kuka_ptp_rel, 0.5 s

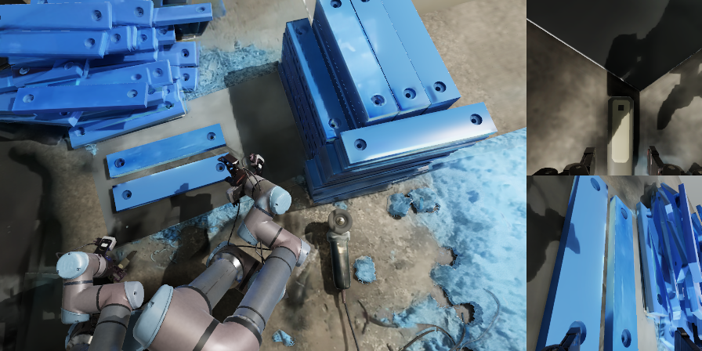R joints 40 -111 153 -142 -34 32, 441 -184 162, 70 46 -55, 62 0 79, 88. L joints 79 -119 156 -127 -89 46, 231 303 25, 0 0 -100, 83 56 0, 53. Camera 58 -217 1265, 27 -8 -96, -30 -95 0

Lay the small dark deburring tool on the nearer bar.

L: PTP_REL {A1 0.09, A2 1.08, A3 0.68, A4 -1.76, A5 0.00, A6 0.09}
L: GRIP(51.6)
